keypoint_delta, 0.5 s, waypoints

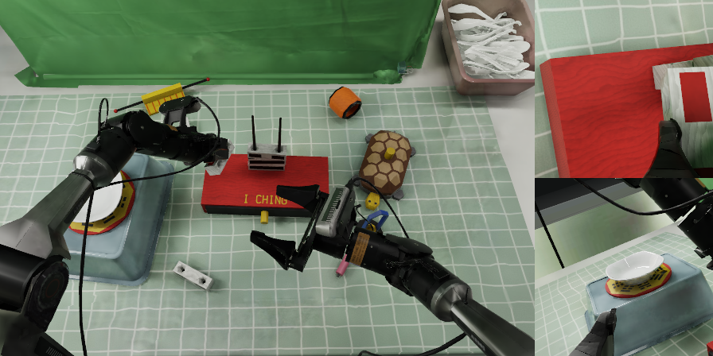R -2 598 236, -92 8 39, 39 26 88, 99. L -113 693 409, 51 80 32, 86 -48 -17, 26. Camera 848, -1 89 45, 100 2 0

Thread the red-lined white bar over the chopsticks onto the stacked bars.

R491500506499498497503501505 L496460441505486506554468493
